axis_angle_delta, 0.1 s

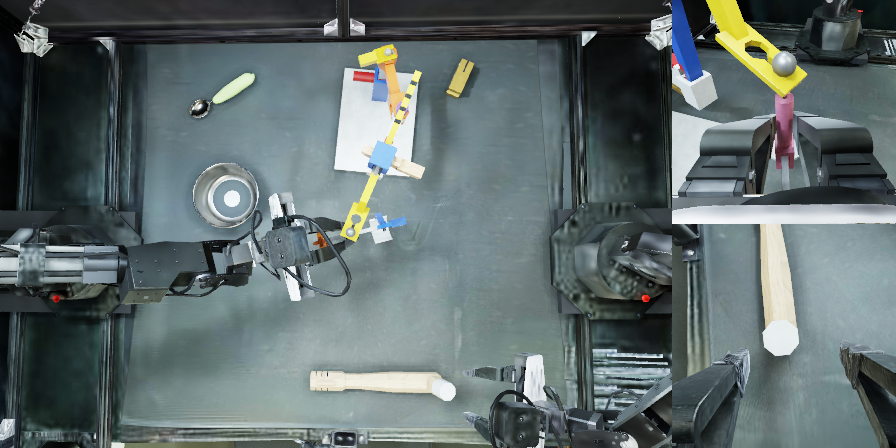R -206 -195 118, 1 71 -70, 100 -6 -4, 54. L 41 -10 169, 20 -92 -34, -98 -21 -2, 9. Camera 1 -7 855, 8 2 -100, 0 -100 -2

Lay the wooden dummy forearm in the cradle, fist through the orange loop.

right position: -0.7 0.0 -0.3; rotation: 0.11 -0.56 0.82 3.0; gripper: 5.5
left gripper: 0.0
